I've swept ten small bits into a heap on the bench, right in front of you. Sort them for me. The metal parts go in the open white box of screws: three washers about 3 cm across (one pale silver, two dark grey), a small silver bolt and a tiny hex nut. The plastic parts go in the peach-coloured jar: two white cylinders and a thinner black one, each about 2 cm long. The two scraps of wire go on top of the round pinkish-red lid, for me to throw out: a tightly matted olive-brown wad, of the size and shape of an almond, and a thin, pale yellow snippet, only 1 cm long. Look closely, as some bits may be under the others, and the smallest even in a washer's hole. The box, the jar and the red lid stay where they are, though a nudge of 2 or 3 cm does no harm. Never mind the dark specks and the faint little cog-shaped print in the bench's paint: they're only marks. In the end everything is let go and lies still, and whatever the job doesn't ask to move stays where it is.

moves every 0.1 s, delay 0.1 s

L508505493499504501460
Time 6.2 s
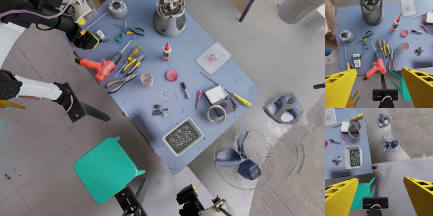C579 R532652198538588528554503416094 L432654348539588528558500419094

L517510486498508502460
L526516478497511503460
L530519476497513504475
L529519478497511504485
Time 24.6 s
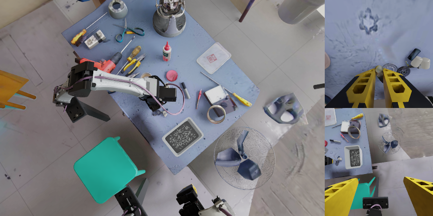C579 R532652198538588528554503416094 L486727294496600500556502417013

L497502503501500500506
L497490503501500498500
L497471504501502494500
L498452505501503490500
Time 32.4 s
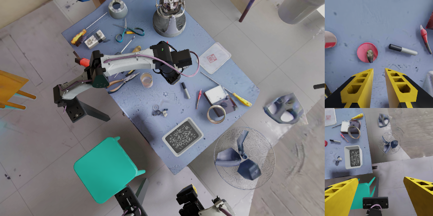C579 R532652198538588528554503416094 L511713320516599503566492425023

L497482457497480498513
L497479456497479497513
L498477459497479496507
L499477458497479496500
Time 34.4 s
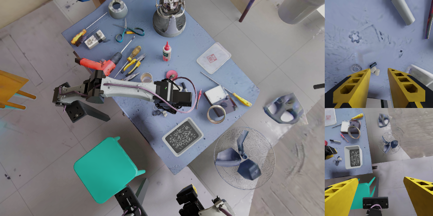C579 R532652198538588528554503416094 L507718287508600501591493459036

L496499496
L496499496
L496499496
L496499496
L496499496
L496499496
L496499496
L496500496
L497500498
L497499498
L497499499
L497499498
L497499498
L497499498
L497499498
L497499498
L497499498
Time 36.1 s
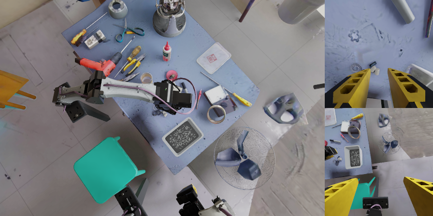C579 R532652198538588528554503416094 L507718286508600502591494459036

L498499499
hold
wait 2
L497505502499492502500
L495511502497486504500
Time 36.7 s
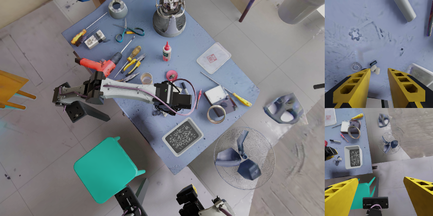C579 R532652198538588528554503416094 L506718285507600502591494460036

L492517503496480505500
L491522504495477507500
L491524502496483507500
L494523501496489506500
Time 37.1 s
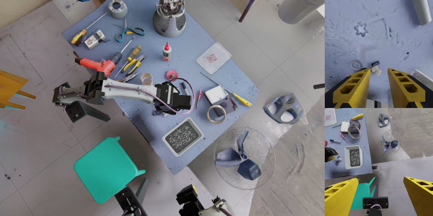C579 R532652198538588528554503416094 L505722285503600502597498476036

L494520501497494505500
L494519501497496505500
L495518502498497505500
L496518502498498504500
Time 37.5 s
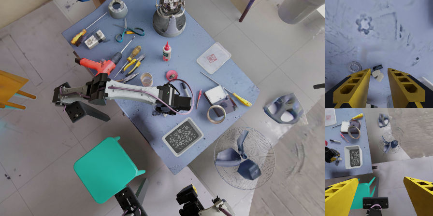C579 R532652198538588528554503416094 L503726285499600502598501480036

L496517502498498504500
L497513502498499503500
L497514502498499503500
L496515502498499504500
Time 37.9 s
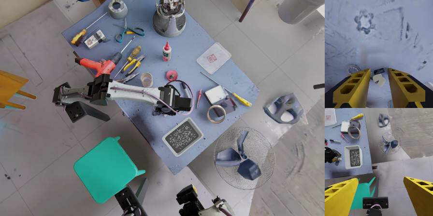C579 R532652198538588528554503416094 L503728285497600502598503481036

L496515502498499504495
L496515502498499504495
L496515502498499504492
L494515502498499504492
L494515502498499504492
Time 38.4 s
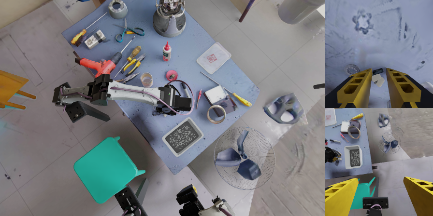C579 R532652198538588528554503416094 L504728285498600501598502481025

L494515502498499504492
L494515502498499504492
L494515502498499504492
L494515502498499504495
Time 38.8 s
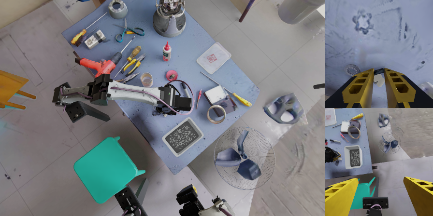C579 R532652198538588528554503416094 L504728285498600501598502481020

L494515502498499504495
L496503502498499502506
L498492502498499499500
L501478501499499496500
